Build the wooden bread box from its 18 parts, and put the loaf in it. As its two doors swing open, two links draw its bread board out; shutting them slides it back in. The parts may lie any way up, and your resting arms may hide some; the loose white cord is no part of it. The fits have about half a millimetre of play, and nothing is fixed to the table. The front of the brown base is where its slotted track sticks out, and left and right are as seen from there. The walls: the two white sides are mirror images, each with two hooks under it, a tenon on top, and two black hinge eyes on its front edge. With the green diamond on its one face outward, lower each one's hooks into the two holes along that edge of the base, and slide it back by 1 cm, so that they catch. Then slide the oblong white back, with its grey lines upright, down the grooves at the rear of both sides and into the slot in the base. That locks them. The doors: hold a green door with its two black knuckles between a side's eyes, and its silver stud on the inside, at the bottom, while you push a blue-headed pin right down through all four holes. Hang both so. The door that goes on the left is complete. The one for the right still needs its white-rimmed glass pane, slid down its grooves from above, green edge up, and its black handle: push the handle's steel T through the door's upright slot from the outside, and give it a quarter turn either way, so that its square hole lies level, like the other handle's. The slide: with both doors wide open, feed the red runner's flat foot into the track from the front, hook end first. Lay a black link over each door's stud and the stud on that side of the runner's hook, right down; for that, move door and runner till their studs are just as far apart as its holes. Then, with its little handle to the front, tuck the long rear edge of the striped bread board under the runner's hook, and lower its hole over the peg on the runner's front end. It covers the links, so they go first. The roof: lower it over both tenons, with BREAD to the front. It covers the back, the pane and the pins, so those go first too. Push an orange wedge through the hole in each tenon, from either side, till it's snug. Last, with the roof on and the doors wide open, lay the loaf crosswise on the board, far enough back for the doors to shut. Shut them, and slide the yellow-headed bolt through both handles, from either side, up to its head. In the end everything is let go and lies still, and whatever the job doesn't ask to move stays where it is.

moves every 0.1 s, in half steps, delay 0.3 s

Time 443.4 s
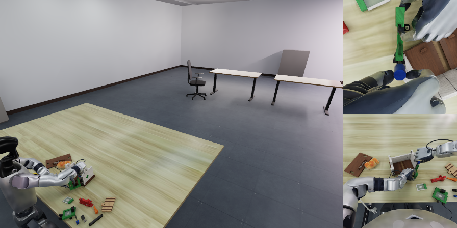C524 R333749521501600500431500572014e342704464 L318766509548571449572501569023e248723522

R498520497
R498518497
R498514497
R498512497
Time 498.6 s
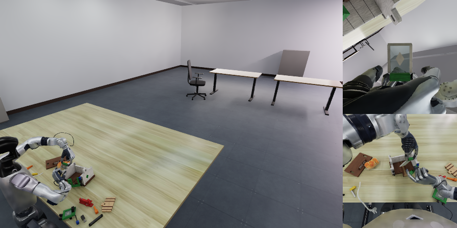C524 R308729511490502600416447493053e339720445 L310723522459573446585552506037e259683529

hold
R515498490496506512489 L508510497496496486490
R529498482493514526489 L516522495493490474490
R542496476489520535494 L521530492490488466490
R544490479490520537500 L526528488491486463490
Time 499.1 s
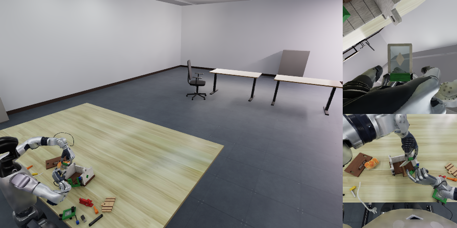C524 R308729510490503600416446493052e339720444 L311723522461574445586550506037e257684529

R545490478490520537500 L526528488491486460490
R544490479491520539500 L526526488491486460490
R543492478490520537500 L526526488491488460490
R543492478490518537500 L527524487493488459490
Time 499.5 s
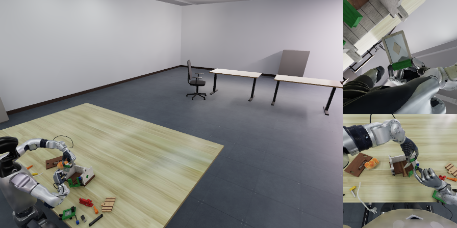C524 R315729506501509600430429507046e338719438 L314729521482576438594532513037e253688531

R543492478490518537500 L527524490493488459490
R543492478490518540500 L526522488492488458490
R541492479489518538500 L520510490496494472490
R540494477489518538500 L511498491498498485490
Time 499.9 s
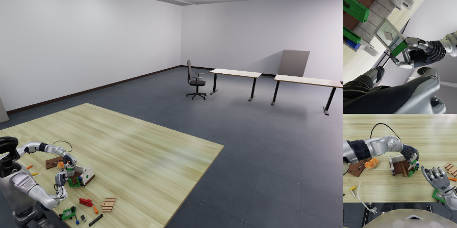C524 R322729502509516598446418518046e338717433 L318734520503575433597515520037e250694532

R540494477490518537500 L506492494500502493490
R540494477491518539500 L503494493
R540492477491518539500 L501496494
R540492477490518540500 L501496494
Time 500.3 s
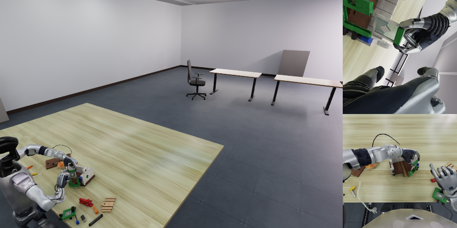C524 R330728497516527595470410531046e338712428 L321737519516572432597502525037e248699532

R540492477489518538500e494466473 L500498496
R541494479490518537500e493464474
R540490481492518536500
R541486483492518536500
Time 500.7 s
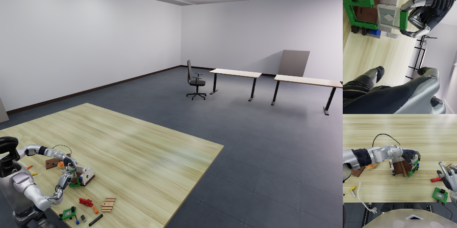C524 R337728492520539590496409540046e338706424 L321737519517572432597500524037e248699532

R539490480491518539500
R541494479491518539500
R538494481493518538500
R534494483494516532500
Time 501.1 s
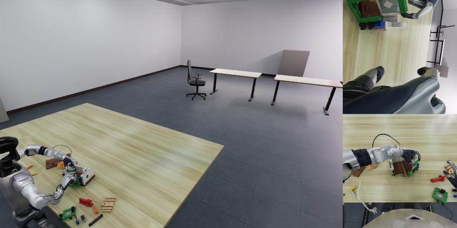C524 R343727488521548585516412545046e337699421 L321737519517571432597500524037e248699532

R526496486497514528500
R518498491499508517500
R516500492499508513500
R516500492498508511500
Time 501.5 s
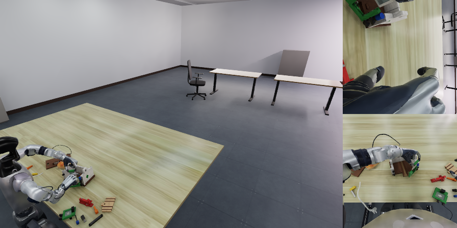C524 R350726485518557580539421547046e337688423 L321737519517571432597500524037e248699532

R520500490496508512500
R519500488496508512500
R520500487496508512500
R519500488495508510500
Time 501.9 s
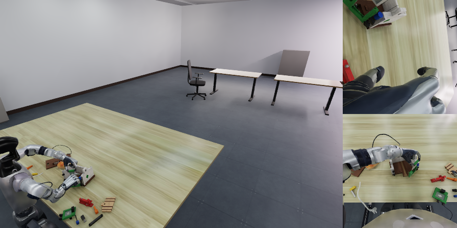C524 R351726484516560579547425547046e337684424 L321737519517571432597500524037e248699532

R513502491497506507500
R508502495
R508502497
R508502497
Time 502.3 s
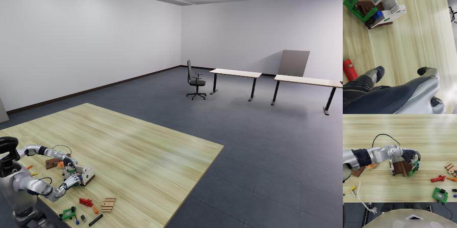C524 R353725482515562577553429547046e336680426 L321737519517571432597500524037e248699532

R508502497
R505502497
hold
hold
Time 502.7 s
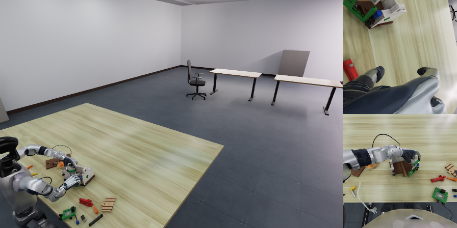C524 R354725482515562577554430547046e336680426 L321737519517571432597500524037e248699532

hold
hold
L498500497501496497490
L496502493501492494490
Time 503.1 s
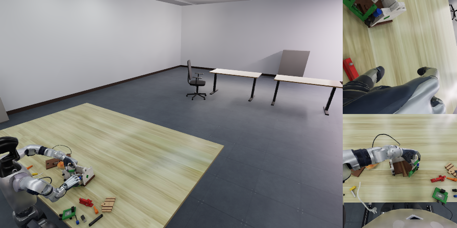C524 R354725482515562577554430546046e336680426 L321737519517571432597500524037e247699532

L496502493501492494490
L497502495
hold
hold
L500504500
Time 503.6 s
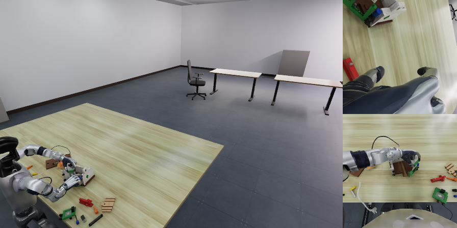C524 R354725482515562577554430546046e336680426 L320736518522571433596497527037e246699532

L500504500
hold
hold
hold
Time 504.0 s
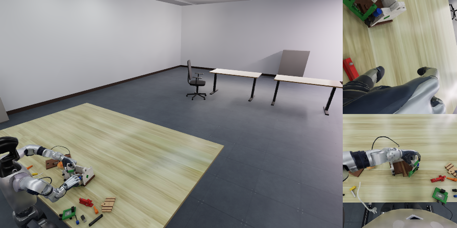C524 R354725482515562577554430546046e336680426 L320736518522571433596496528037e246699532

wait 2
L501504502
L502506503
L503508505
L503508505
L502508503
L502506503
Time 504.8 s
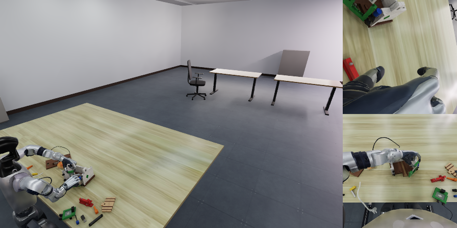C524 R354725482515562577554430546046e336680426 L320737517521571433596497527037e246700532

L502504503
L502504503
L501506502
L499508503
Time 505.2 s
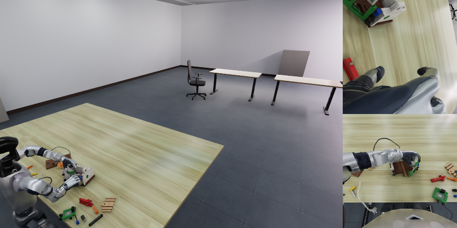C524 R354725482515562577554430546046e336680426 L321739518521571433596497527037e247701532

L499508503
L498510501
L500508500
hold
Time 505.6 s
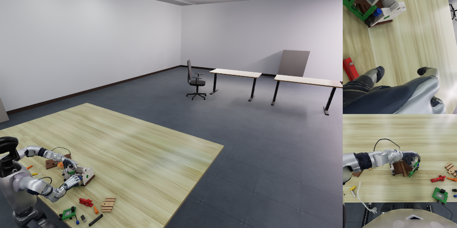C524 R354725482515562577554430546046e336680426 L321740518521571433596497527037e247702532

hold
hold
hold
L500512500
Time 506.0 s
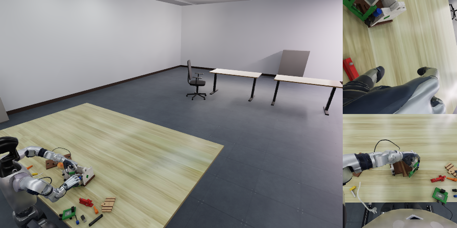C524 R354725482515562577554430546046e336680426 L321741518522571433596497527037e247702532

L500522500
L500532500498498501490
L499532503
L499530503501496502490
L499526503
L501524502
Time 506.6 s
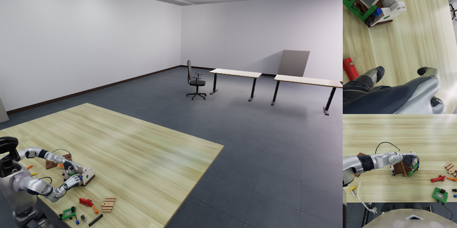C524 R354725482515562577554430546046e336680426 L321745518522571433596497528037e248704531

L499516503
L498514501
L499514503502498499490
L499520503
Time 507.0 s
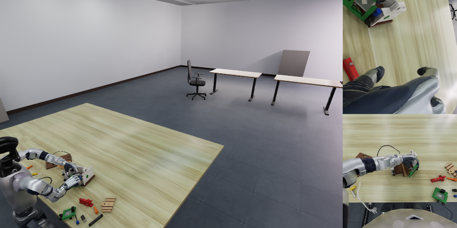C524 R354725482515562577554430546046e336680426 L321749518522571433596497529037e249707530

L498520501
L499512503
L499506503
hold
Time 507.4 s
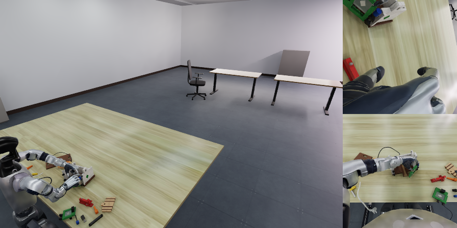C524 R354725482515562577554430546046e336680426 L321752518523571434595497530037e249708530

hold
L498502501501498502514
L498502501501498502514
L499502503501498502513
L498502504
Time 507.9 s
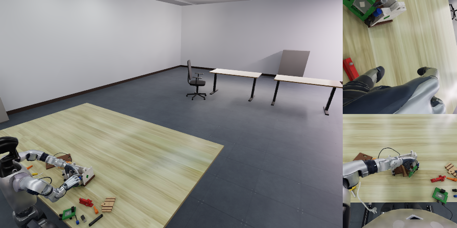C524 R354725482515562577554430546046e336680426 L321752518524571434595496530037e249709530

hold
hold
hold
hold
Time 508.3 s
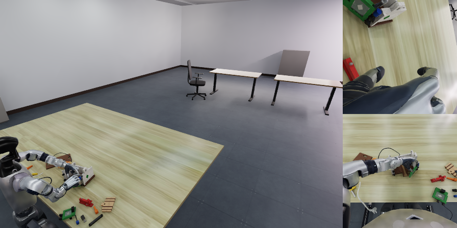C524 R354725482515562577554430546045e336680426 L321752518524571434595496530043e249708530

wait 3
L497484507
L494466516
L492450521
L496438517498500494500
L475444516507490488500
L451456520515478486500
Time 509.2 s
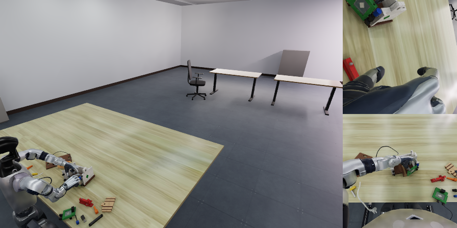C524 R354725482515562577554430546045e336680426 L319751521522574436595499531044e247706531

L463470509513484487500
L461478501516486488500
L453478509519482485500
L457480511516484488500
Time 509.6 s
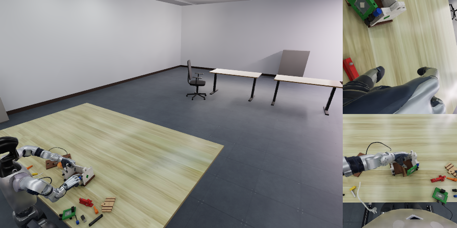C524 R354725482515562577554430546045e336680426 L311743527531576443591493542044e238700532

L458478505517484486500
L450476511522480486500
L457480511519482488500
L459480507519484488500
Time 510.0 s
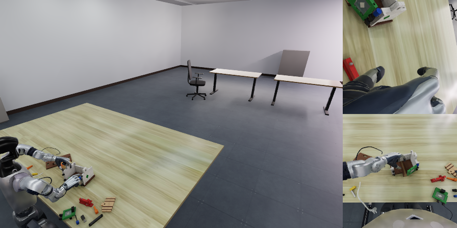C524 R354725482515562577554430546045e336680426 L304741529540579454586486549044e229697531

L451478512522480486500
L455482512519482488500
L459480507519484488500
L451478512522480486500
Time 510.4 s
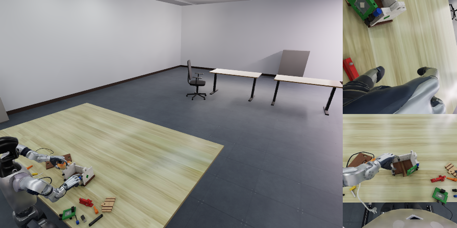C524 R354725482515562577554430546045e336680426 L293738534550582472576474560044e220694527

L455482512518484491500
L458480508519484488500
L449478513522480486500
L455484512517484489500
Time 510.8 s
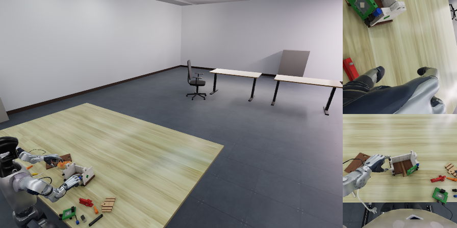C524 R354725482515562577554430546045e336680426 L285736537556582487567465565044e213691523

L457482511519484488500
L449480513522480486500
L456486509518484491500
L454484510518484491500
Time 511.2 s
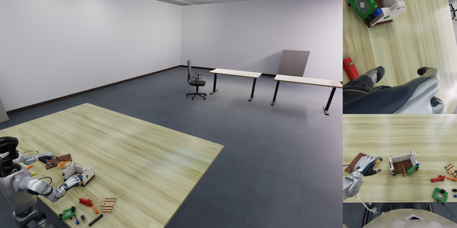C524 R354725482515562577554430546045e336680426 L276732540561579504556453569044e208688518

L446482516521480489500
L453488511515482490500
L459488510515484490500
L456488514515482490500
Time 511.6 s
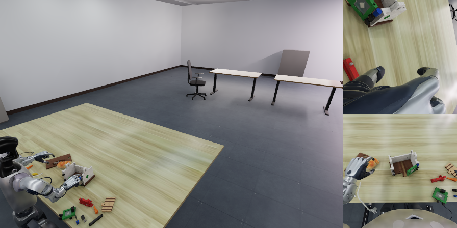C524 R354725482515562577554430546045e336680426 L267730543562575520546444569044e206686515

L449490513515480490500
L467494507507488493500
L471496507507490496500
L473496506507490496500
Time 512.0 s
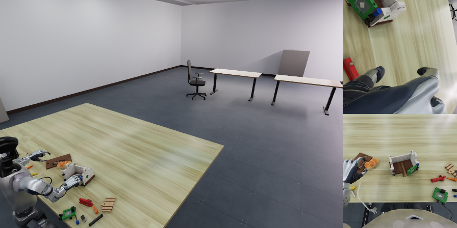C524 R354725482515562577554430546045e336680426 L259727546563568537534433566044e204683512

L471498507507488496500
L474500505505490497500
L477500505504492495500
L479500504502492496500
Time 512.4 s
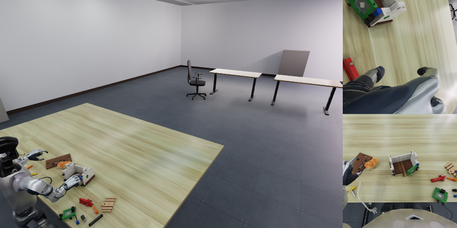C524 R354725482515562577554430546045e336680426 L255725548562564544528429564044e204683511

L479500504502492496500
L478500502503492498500
L481502500502494499500
L487504499
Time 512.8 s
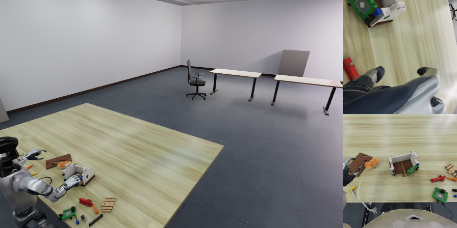C524 R354725482515562577554430546045e336680426 L252725549562562549525426563044e204683511

L492506498
L493506497
L495506496
L495506496
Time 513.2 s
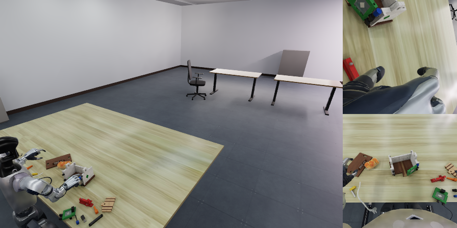C524 R354726482515562577554430546045e336680426 L251724549561560551523425562044e204682511

L496504498
hold
hold
hold
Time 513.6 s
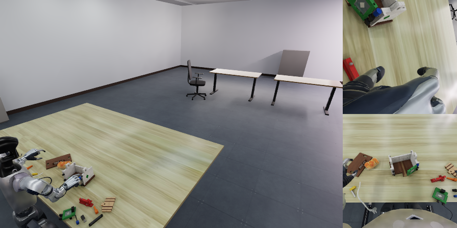C524 R354726482515562577554430546045e336680426 L250725549561561551522425563044e204683511

hold
R487516513490490506460
R476532525480482510460
R466540536474474512483
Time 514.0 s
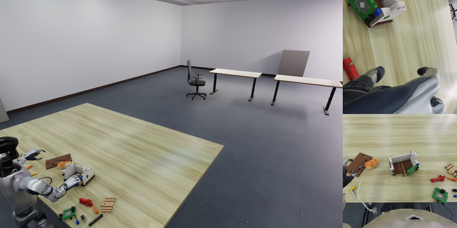C524 R354726482515562577554430546045e336680426 L250725549561561551522425563044e204683511

R462540541474472507500
R461538544472470504500
R463536545471470499500
R462532548469472496500
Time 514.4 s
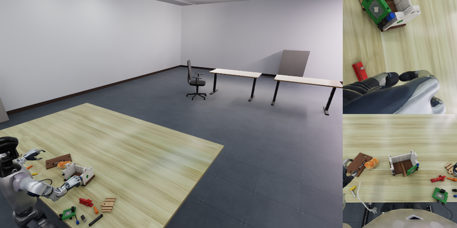C524 R350732485503572570554440559000e337683425 L250725549561561551522425563044e204683511

R462532548468472494500
R463528550467474490500
R465530549465476489500
R467528552464482485500
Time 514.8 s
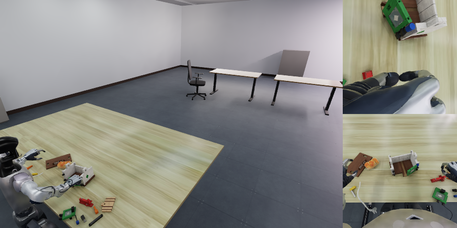C524 R343739494489584554543455578000e339694424 L250725549561561551522425563044e204683511

R466524555463484483500
R466516558464488478500
R468508554467492478500
R475502539476496482500
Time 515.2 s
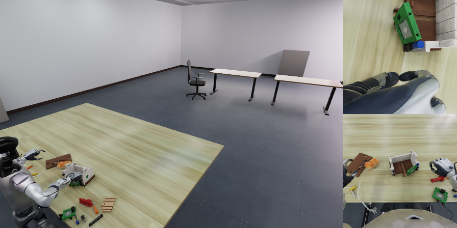C524 R336743503487592537531468590000e341705430 L250725549561561551522425563044e204683511

R480496527483500485500
R479488523490502488500
R477482524494502490500
R482482521497502492500
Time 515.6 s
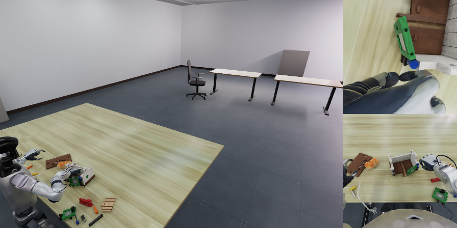C524 R329746512495598517523484596000e343712446 L250725549561561551522425563044e204683511

R487484518498502494500
R490482518500500493500
R490482518501500494500
R489482516501500494500e493504523
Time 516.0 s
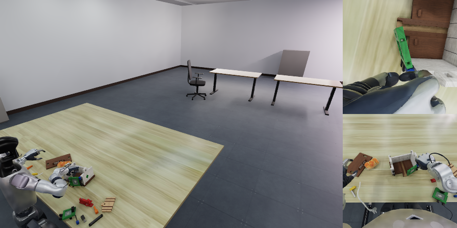C524 R325744515499599512523489597000e342713454 L250725549561561551522425563044e204683511

R489482516
R492480517504500495500
R498480515506500494500
R499482513507500496500
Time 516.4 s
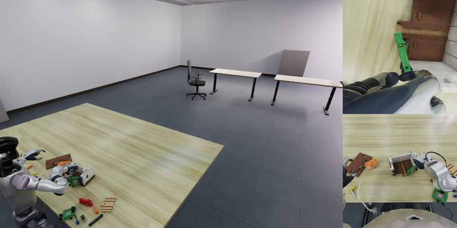C524 R323744517500600508522492597000e341713457 L250725549561561551522425563044e204683511

R499484510505498497500
R499484510506498498500
R498484508506498498500
R500484507506500498500
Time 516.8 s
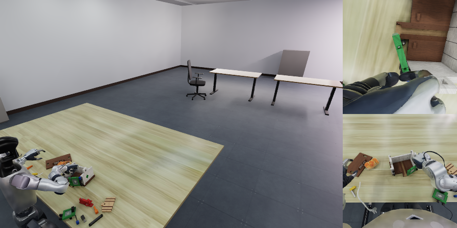C524 R323744517502600508523492597000e341714459 L250725549561561551522425563044e204683511

R500486507
R499490506
R498494504
R498496501
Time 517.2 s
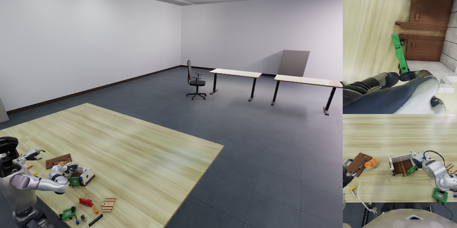C524 R323743518502600509522491597000e341714459 L250725549561561551522425563044e204683511

hold
hold
hold
hold
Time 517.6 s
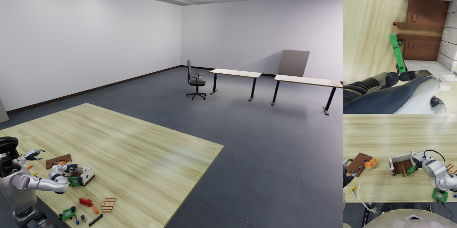C524 R322742518503599510522489597000e341714460 L250725549561561551522425563044e204683511

R501508502
R501516502
R501524502
R502528499
R500528500
R502528499
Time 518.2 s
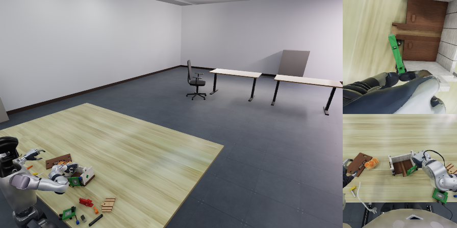C524 R323743519502599511522489597000e340714460 L250725549561561551522425563044e204683511

R500528500
R501528497
R499528498
R501528497
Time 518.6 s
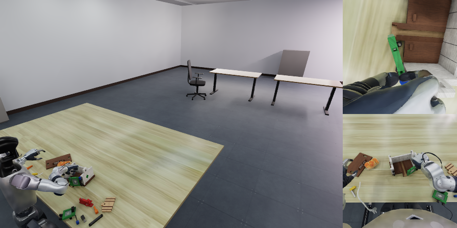C524 R323746519502599511522488597000e340716459 L250725549561561551522425563044e204683511

R500526500
R501526497
R501522497
R500524496
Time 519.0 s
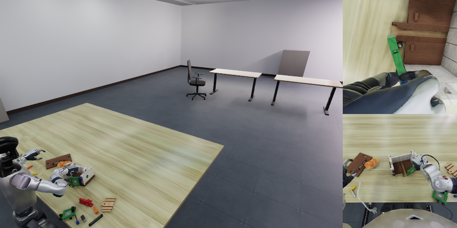C524 R323750519503599512523488597000e339718458 L250725549561561551522425563044e204683511

R498524497
R497524495
R497518495
R497512495
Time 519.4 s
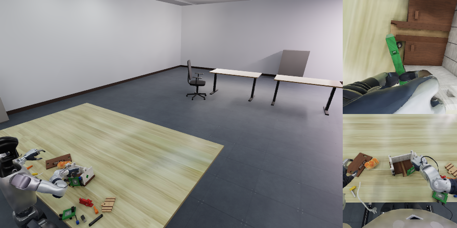C524 R323753519503599512522487597000e338719458 L250725549561561551522425563044e204683511

R497510495
R497510495
R497510495
R497510495
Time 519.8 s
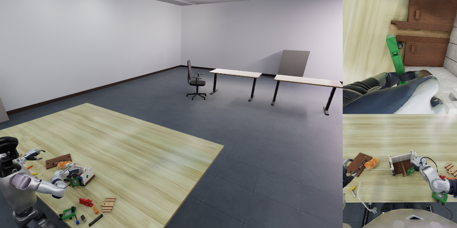C524 R323754519503599512522487597000e338720457 L250725549561561551522425563044e204683511

R497510495
R497508495
R500508496
R500508496
R500508496
